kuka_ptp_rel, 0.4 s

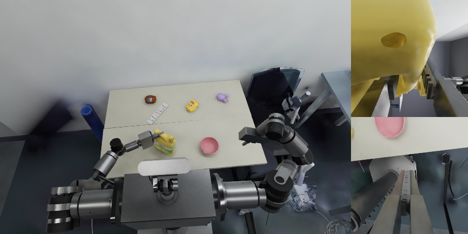R joints 161 -46 48 113 93 -114 -109, 310 -426 345, 5 23 -97, -12 -97 -23, 0. L joints -104 -97 116 -65 -99 41 12, 481 44 204, 38 -92 -2, 1 -2 100, 19. Camera -162 -32 1417, 53 -1 -85, -6 -100 -2

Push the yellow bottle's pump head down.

L: PTP_REL {A1 0.26, A2 0.45, A3 0.55, A4 -1.02, A5 0.21, A6 -0.52, A7 -1.17}
L: GRIP(0.0)
